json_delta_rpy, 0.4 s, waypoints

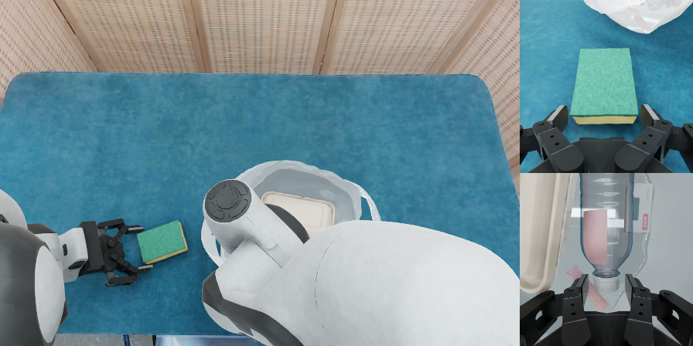R 354 17 44, -5 -8 -100, -100 -8 6, 42. L 352 265 19, 30 -67 -68, -91 -42 0, 85. Camera 217 -9 848, 38 2 -92, 7 -100 1

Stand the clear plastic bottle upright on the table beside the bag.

{"right": {"position": {"x": 0.3, "y": 2.5, "z": -6.0}, "rotation": {"roll": 0.5, "pitch": 0.0, "yaw": -0.1}, "grip": 0.00}, "left": {"position": {"x": -3.8, "y": 16.9, "z": 60.7}, "rotation": {"roll": 3.1, "pitch": 1.5, "yaw": 0.6}, "grip": 1.00}}
